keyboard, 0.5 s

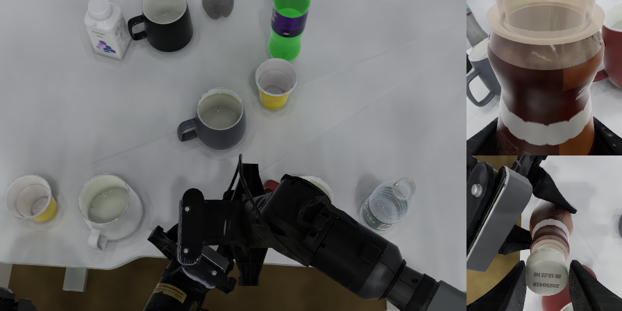R -1 697 167, -26 95 19, 0 -19 98, 31. L -33 809 196, 36 37 85, 79 37 -49, 57. Camera 891, 0 93 36, 100 0 0

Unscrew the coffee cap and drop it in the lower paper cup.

R> w1 x31 L> d1 r1 s1 x40
